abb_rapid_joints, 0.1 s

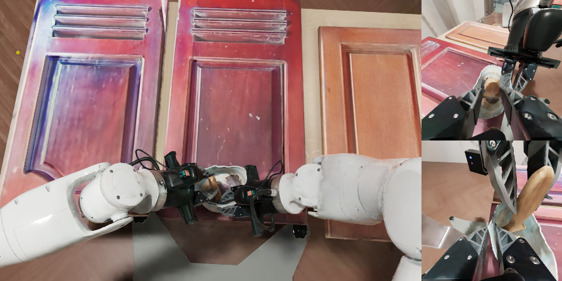R joints -146 86 99 -112 90 -37 15, 295 8 126, -14 70 -71, 98 18 -1, 8. L joints 40 -19 -19 -131 -64 39 -8, 329 47 178, 27 -64 -72, -90 -43 4, 27. Camera 176 27 1001, 29 3 -96, 11 -99 0
T_ROB_R: MoveAbsJ [-146.5,85.9,98.6,-112.5,90.2,-36.6,14.6], vmax, fine, tool0;
T_ROB_R: g_MoveTo 8.3;
T_ROB_L: MoveAbsJ [39.9,-19.2,-19.1,-131.2,-63.9,39.2,-7.9], vmax, fine, tool0;
T_ROB_L: g_MoveTo 27.2;

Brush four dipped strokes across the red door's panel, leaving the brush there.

T_ROB_R: g_MoveTo 4.4;
T_ROB_L: MoveAbsJ [38.6,-18.1,-20.5,-132.5,-66.3,41.1,-7.9], vmax, fine, tool0;
T_ROB_L: g_MoveTo 0.0;
